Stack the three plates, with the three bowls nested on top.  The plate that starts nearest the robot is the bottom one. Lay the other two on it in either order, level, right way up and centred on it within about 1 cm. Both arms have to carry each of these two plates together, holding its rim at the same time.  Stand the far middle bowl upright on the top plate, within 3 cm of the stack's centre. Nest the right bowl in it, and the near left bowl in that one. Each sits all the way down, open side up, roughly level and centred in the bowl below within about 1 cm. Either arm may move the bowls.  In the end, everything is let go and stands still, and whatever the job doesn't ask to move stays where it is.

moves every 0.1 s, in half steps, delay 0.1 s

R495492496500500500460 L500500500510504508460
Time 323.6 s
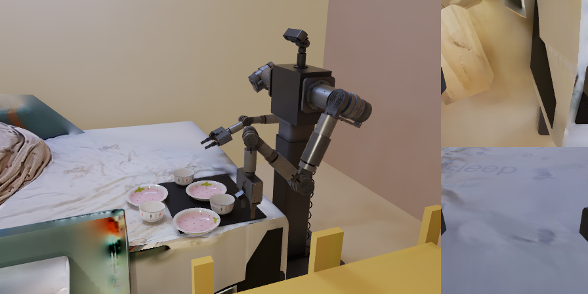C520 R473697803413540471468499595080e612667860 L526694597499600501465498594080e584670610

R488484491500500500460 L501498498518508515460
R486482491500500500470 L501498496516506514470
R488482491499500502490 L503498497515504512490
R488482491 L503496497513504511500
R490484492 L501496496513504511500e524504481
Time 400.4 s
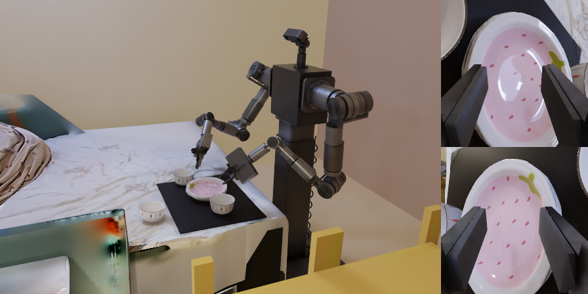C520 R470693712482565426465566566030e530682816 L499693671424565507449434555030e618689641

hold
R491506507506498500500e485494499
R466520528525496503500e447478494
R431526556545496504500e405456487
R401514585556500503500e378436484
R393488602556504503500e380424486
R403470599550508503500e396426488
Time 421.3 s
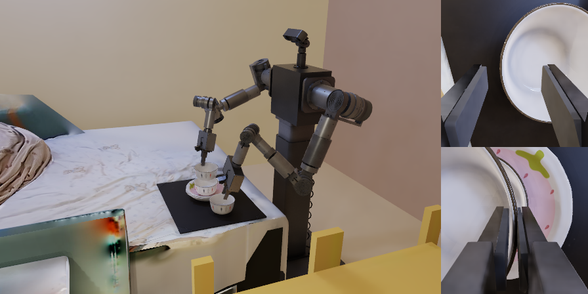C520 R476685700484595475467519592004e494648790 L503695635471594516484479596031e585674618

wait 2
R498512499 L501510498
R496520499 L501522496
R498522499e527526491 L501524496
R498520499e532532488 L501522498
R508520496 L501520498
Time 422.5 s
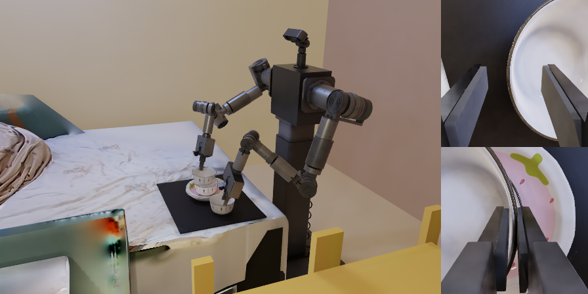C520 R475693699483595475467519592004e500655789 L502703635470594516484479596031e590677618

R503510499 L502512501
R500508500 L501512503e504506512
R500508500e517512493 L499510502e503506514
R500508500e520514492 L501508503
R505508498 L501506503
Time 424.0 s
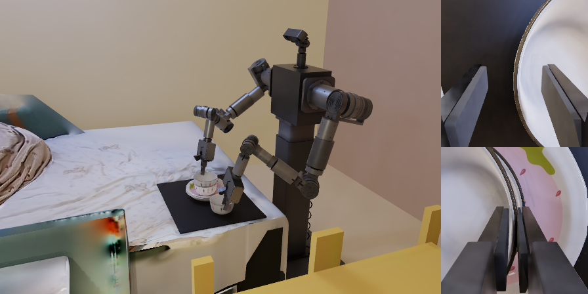C520 R476698699484595475467519592004e507660787 L503708635470594515484479597031e592678620

R500504500 L502506501
R500504500 L500506500
R500504500 L500504500
Re510506495 L499502502500500500494e500502511
Re510504495 L502502501500500500494e500502511
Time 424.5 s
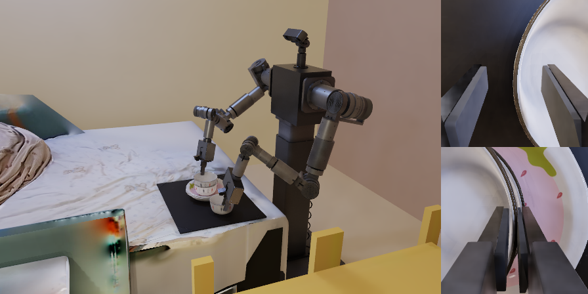C520 R475698699483595475466518592004e507660787 L502709635470594515484480597026e593679620

L501500503500500500487
L500500500500500500487
L499500502500500500490
L500500500500500500492
L500500500500500500495
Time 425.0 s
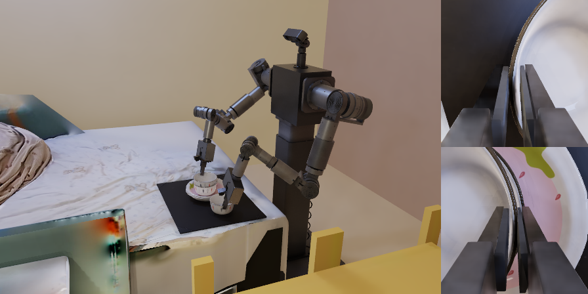C520 R475698699483595475467519592004e508661787 L502709635470594515485480597004e593679621

hold
hold
hold
L502500501500498500504
hold
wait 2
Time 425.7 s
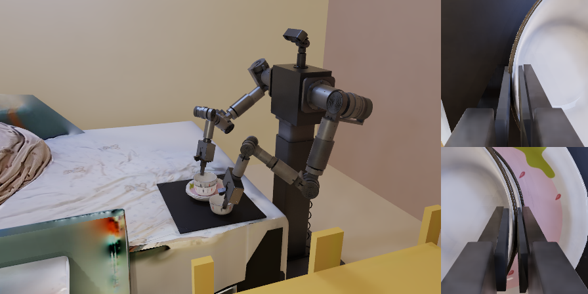C520 R475698699483595475467519592004e508661787 L502709635469594515484480597004e592679621

hold
R500500500500500500527 L500488500
R500500500500500500527 L500476500
R500500500500500500512 L497476501
L496474501
L497470501
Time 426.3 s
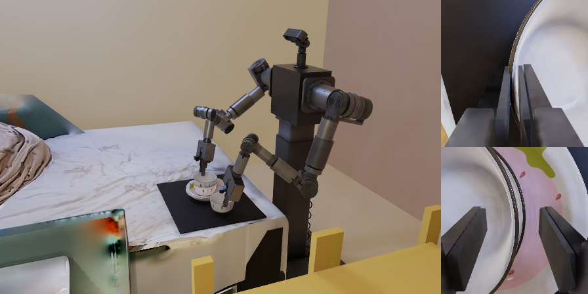C520 R475698699483595475467519592030e508661786 L503705635470594514484480597004e591678621

L496472501
R499488502 L496476501
R498476506 L498478499
R498472506 L498476499
R497476503 L497480501
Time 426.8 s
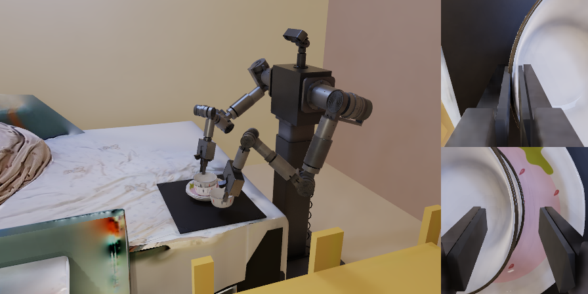C520 R476695700484595475466519592030e508660786 L503699635470594514484480597004e587676621

R495478507 L497480501
R495476513e501498498 L498478499
R492476516e501500498 L498476499
R496482511 L497482501
R496482511 L497482501
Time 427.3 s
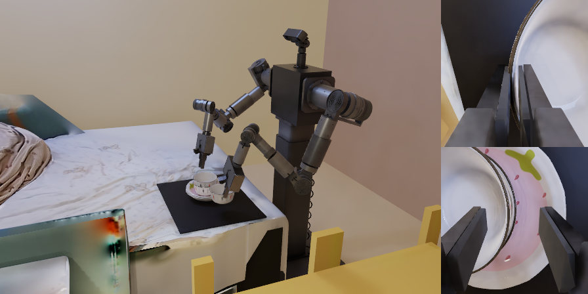C520 R475689702484595475466519592030e506659786 L503695635470594514484480597004e584675621

R494480517 L498478499
R491478518 L497476501
R492484516 L497480501
R495484515 L496480501
R493480519 L498478499
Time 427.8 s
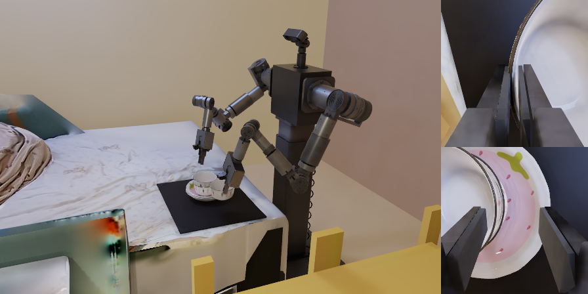C520 R474685707484595475467519592030e505658787 L503690635470594514484480597004e581673621

R491478518e501500498 L498476499
R492482516e506502496 L497482501
R497482514 L497482501
R496482516 L497478501e488488487
R493480519 L497476501e486486484
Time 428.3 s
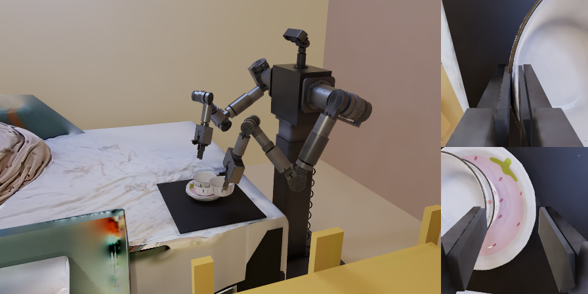C520 R472680711484595475467519592030e504658788 L503685636470594515483480596004e579671621

R493484514 L499482497
R495490509 L499490497
R497498503 L498496499
Re506504494
hold
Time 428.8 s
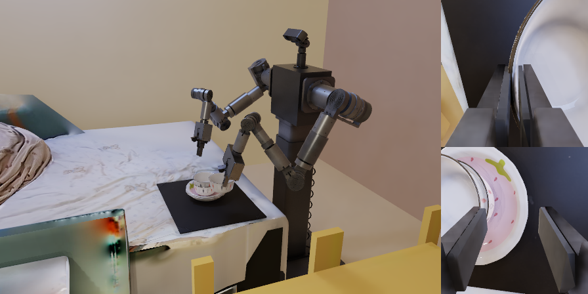C520 R471677713483595475466519592030e503657789 L502682636470594515484480597004e577669619

hold
hold
hold
L483496524502502501500e487492502
L444490584504502499500e456470510
L411484646504504499500e422444521
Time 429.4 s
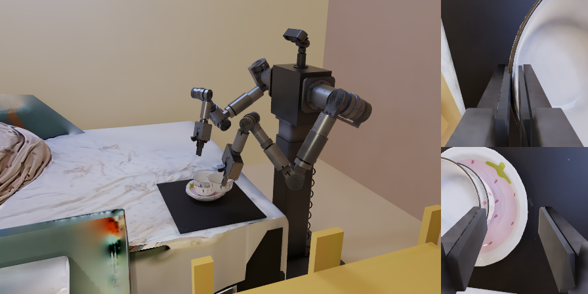C520 R471677713484595474467519592030e503657788 L498682643470594516483478596004e573666620

L407484675501504498500e409428529
L427490654e419426530
L456492599496500499500e446448521
L482494538e477476511
L495496509
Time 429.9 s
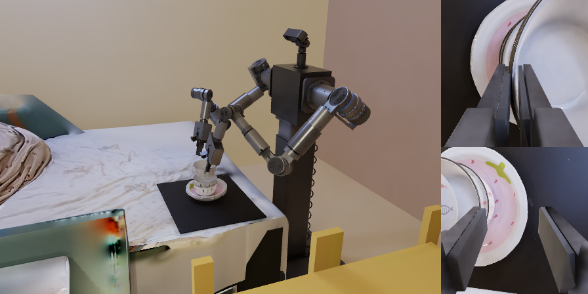C520 R471677713484595474467519592030e503657788 L482680673472595516483479596004e558654625

hold
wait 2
L500512500
L499522497
L499526496
L499522497e505498474
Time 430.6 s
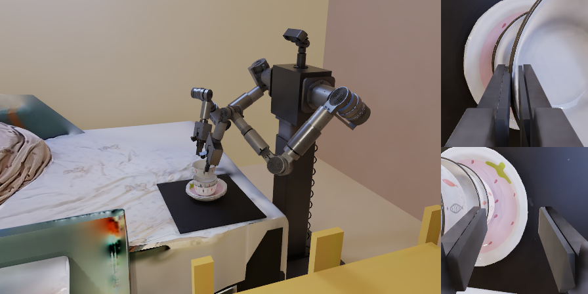C520 R471677713484595474467519592030e503657788 L482683674472594517483478596004e558654625

L501520498e504496472
L499518491
L501516496
L503514499
L500514500
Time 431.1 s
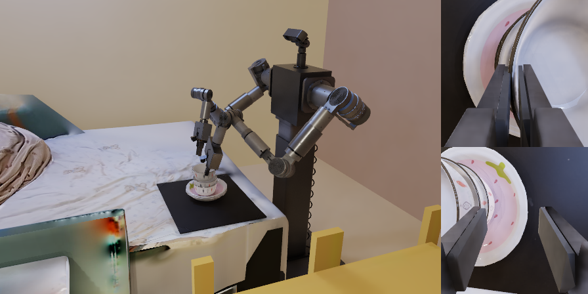C520 R471677713484595474467519592030e503657788 L482687674472594517483478596004e559655622

L500514500
L501512498
L503510499
L501508498
L500510500e502500490
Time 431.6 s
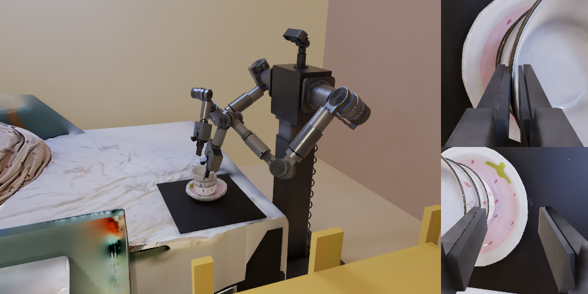C520 R471677713484595474467519592030e503657788 L482689674472594517483478596004e560656622

L500508500e502500490
L501508496
L501506498
L500506500
L500506500
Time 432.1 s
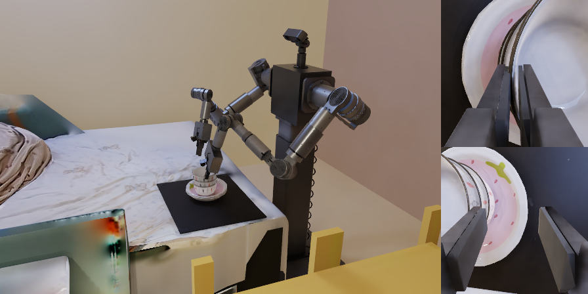C520 R471677713484595474467519592030e503657788 L481691674472594517483478596004e560656621

L502506501
L502506501
L501506498
L501506498
L500506500
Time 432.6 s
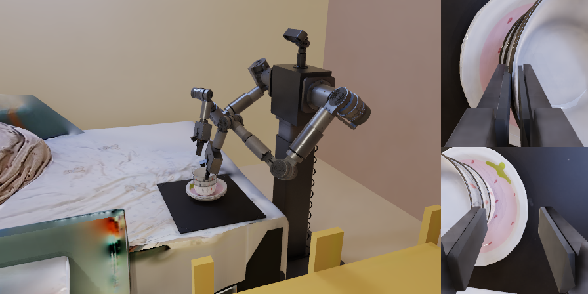C520 R471677713484595474467519592030e503657788 L481692674472594517484478596004e561656621

L500508500
L502508501
L503508499
L503506499
L503504499
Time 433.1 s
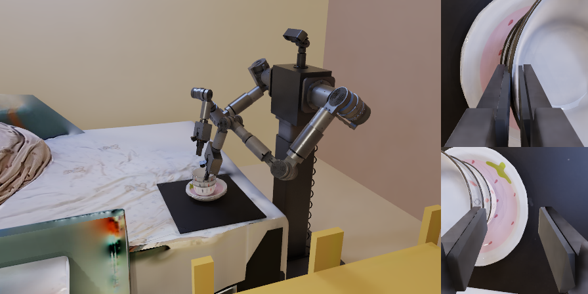C520 R471677713484595474467519592030e503657788 L481693674471594517484478596004e561657621

L503504499
L503504499
L503504499
L502504501
L500504500
L503504499
L503504499
hold
L503504499
L503504499
L503504499
hold
L502504501500500500527
L502504501500500500527
L503502499500500500513
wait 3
L501490496
L499478496
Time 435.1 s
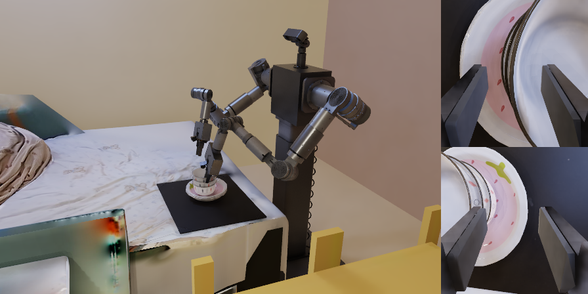C520 R471677713484595474467519592030e503657788 L482693674471594517484478596030e561657620

L498472495
L499476496
L502476490
L503476486
L502476484
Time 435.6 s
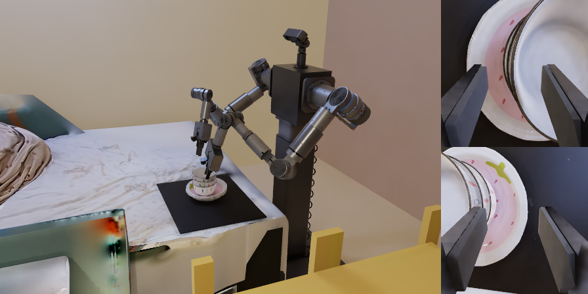C520 R471677713484595474467519592030e503657788 L482687672471594517484478596030e560655619

L500480487
L501480485
L502478482
L503478480
L502482484
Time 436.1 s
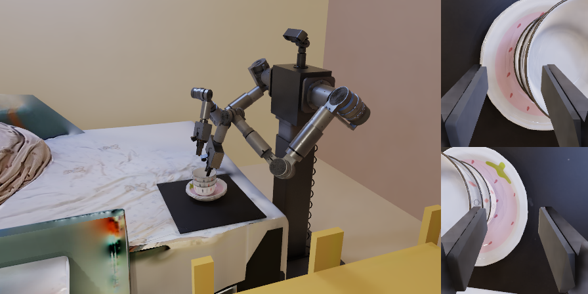C520 R471677713484595474467519592030e503657788 L483682668471594517483478596030e559653617

L502482484
L502480482
L503478480e496484477
L502482484e497486480
L500490487
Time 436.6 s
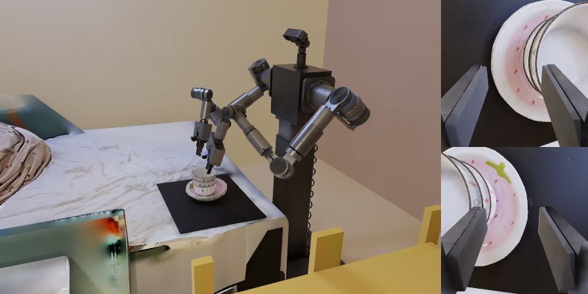C520 R471677713484595474467519592030e503657788 L484677664471594517484478596030e559651614

L499498497
L500500500
hold
hold
hold
